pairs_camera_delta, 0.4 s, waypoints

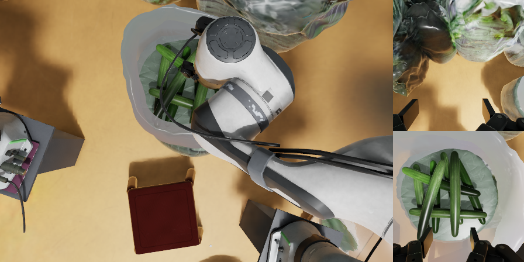R 30 -128 763, -4 0 100, 97 26 4, 58. L -484 -345 526, 8 -41 91, 94 34 6, 88. Camera 1431, 6 -3 -100

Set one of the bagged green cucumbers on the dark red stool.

R: position x=-32 y=-17 z=+40 rotation rx=-1.9 ry=-0.9 rz=+0.4
